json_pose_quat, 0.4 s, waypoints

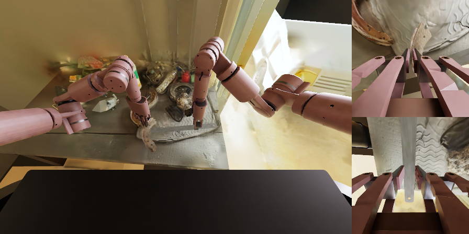R 371 -97 142, 0 -7 -100, 100 6 -1, 23. L 399 162 112, 0 1 -100, -39 -92 -1, 7. Base. Head 0 54. Camera 61 2 645, 58 0 -81, 0 -100 0
{"right": {"position": [0.371, -0.097, 0.142], "rotation": [0.022, 0.685, 0.728, -0.024], "gripper": 0.023}, "left": {"position": [0.399, 0.162, 0.112], "rotation": [0.003, -0.980, 0.197, 0.001], "gripper": 0.007}, "base": [0.000, 0.000, 0.000], "head": [0.000, 0.947]}

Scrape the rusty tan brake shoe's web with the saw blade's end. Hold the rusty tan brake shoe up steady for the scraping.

{"right": {"position": [0.370, -0.096, 0.142], "rotation": [0.021, 0.683, 0.730, -0.024], "gripper": 0.000}, "left": {"position": [0.421, 0.133, 0.111], "rotation": [0.004, -0.972, 0.235, 0.002], "gripper": 0.000}, "base": [0.000, 0.000, -0.002]}
